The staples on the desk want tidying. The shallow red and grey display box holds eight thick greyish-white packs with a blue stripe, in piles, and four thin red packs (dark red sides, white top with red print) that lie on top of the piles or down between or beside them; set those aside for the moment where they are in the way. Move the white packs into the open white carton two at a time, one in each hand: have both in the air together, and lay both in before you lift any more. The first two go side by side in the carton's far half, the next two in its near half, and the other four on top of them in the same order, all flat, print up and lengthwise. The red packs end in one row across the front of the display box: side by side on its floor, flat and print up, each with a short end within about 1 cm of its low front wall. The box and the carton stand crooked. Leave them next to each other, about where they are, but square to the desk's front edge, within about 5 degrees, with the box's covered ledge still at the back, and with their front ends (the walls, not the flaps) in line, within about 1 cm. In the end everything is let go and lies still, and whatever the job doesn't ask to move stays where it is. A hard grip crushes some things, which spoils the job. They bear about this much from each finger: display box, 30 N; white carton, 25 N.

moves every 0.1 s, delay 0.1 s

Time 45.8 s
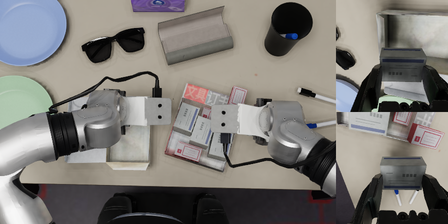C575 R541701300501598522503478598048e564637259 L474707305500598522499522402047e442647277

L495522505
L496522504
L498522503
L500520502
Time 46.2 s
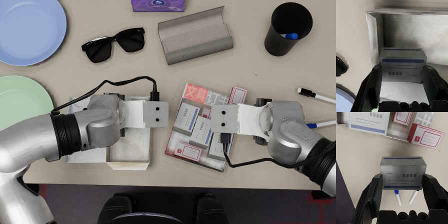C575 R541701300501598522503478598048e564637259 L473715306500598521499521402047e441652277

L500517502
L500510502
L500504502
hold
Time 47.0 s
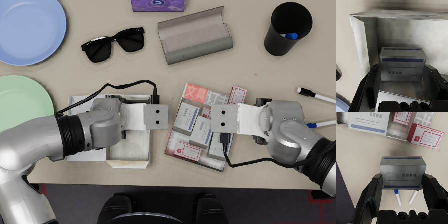C575 R541701300501598522503478598048e564637259 L473720307500598522499522402054e442656278

hold
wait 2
L500497499
L500493498
R496500500 L500479495
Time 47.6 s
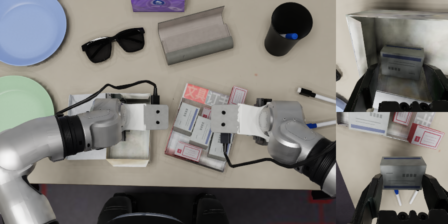C575 R541701300501598522503478598048e564637259 L473720307500597522499522403057e442655278

R493501500 L500467492
R494501500 L501473492
R482502500 L500486493
R468502500 L499494495
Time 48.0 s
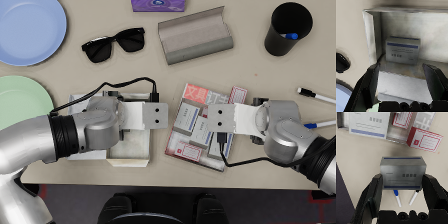C575 R539701300501597522503478597048e563637261 L473712305499597523499523403057e440650277

R467502500 L498494498
R468501500 L490495498498502499500
R466502502 L481496498497504499500
R460502502 L475497499497506500500
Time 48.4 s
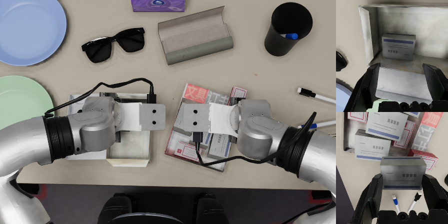C575 R528702301501598522502478598048e556638267 L470710304500598521499521402057e438649275

R461501503 L470499497495508501500
R461501504 L464499496494510501500
R461501503 L460499496494510501500
R460501503 L459499496494510501500
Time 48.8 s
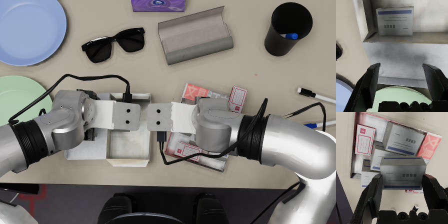C575 R511704302501598522501478598048e543641276 L457709304502599514490515402057e430646268

R461500504 L459499496494510501500
R461500505 L459499497494510501500
R464499505 L462498497494509502500
R469498505 L467499497495508502500
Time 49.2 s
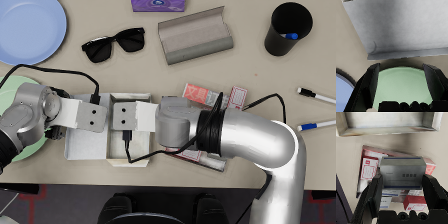C575 R498705302501598521501479598048e532644279 L445708303502600509480509402057e425646263

R475498505 L471500497495506501500
R480498505 L476501497496505501500
R483498506 L481501497497504501500
R488498506 L486500497497502500500
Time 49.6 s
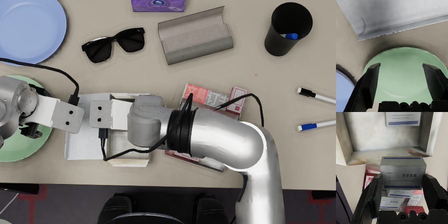C575 R489705303501598520503480598048e522645279 L436708303501600504472504404057e423646261

R491498505 L488501497497501500500
R493498505 L489501498498501500500
R492498504 L490501498
R493498505 L490500498498501500500
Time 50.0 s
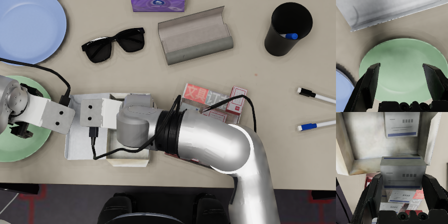C575 R485705303501598520503480598048e518646278 L432708303501600502469502405057e423647261

R493498505 L490501497498501500500
R495498505 L491501497
R497498505 L495501498
R500498505 L497501498
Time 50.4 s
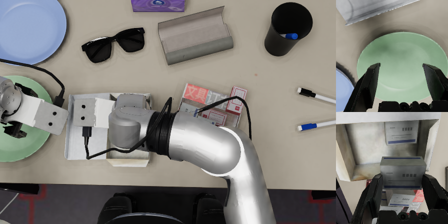C575 R483706304501598520503480598048e516646277 L430708303500600501467501406057e423647261

R501498504 L498501498
R501498504 L498502498
R501497504 L498502498
R501498503 L499501499
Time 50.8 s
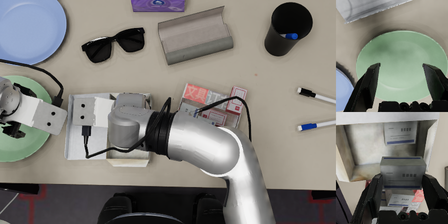C575 R483705304501598521503479598048e515646277 L429708303500600501467501405057e423647260

hold
hold
hold
R500500504
R499500508
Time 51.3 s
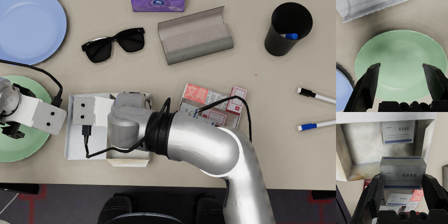C575 R483705305502597522503478597048e515646277 L429708303500600501468501405057e423647260

R499502509
R499505507
R500512504
R501520501
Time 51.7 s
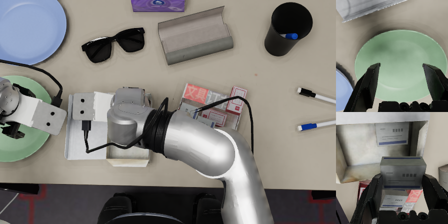C575 R483706307501597523502477597048e514647277 L429708303500600501468501405057e423647260

R502524502
R502524504
R501524504
R501524502
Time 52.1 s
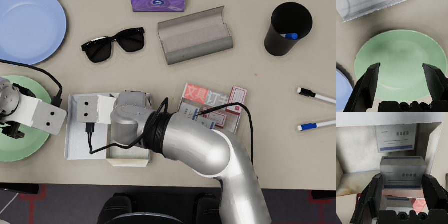C575 R483714307501598522502478598048e514652277 L429708303500600501468501405057e423647260

R501518501
R501513501
R500506501
R500504500
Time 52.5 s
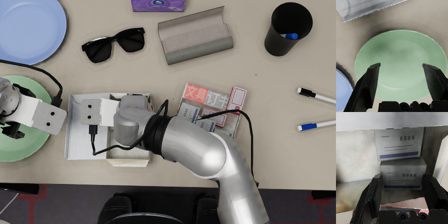C575 R483719308501597522502478597048e513656277 L429708303500600501468501405057e423647260

R501502500500500500514
R501502499500500500510
R500502499500500500506
R501502499
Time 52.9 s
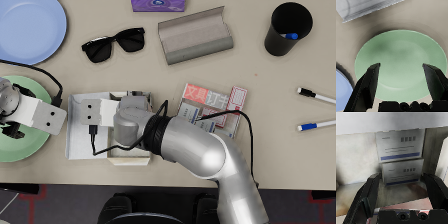C575 R483720308501597523502477597058e513656277 L429708303500600501468501405057e423647260

R501502499
hold
R500500499
hold
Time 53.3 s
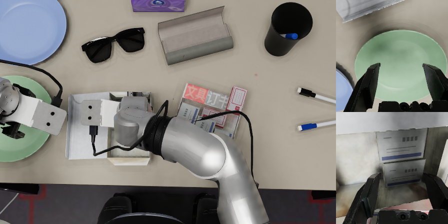C575 R483720308501597523502477597058e513656277 L429708303500600501468501405057e423647260

R500485496
R500471493
R499469491499500501510
R498477490499500501510 L501500500
R507489491497501500506 L513500499
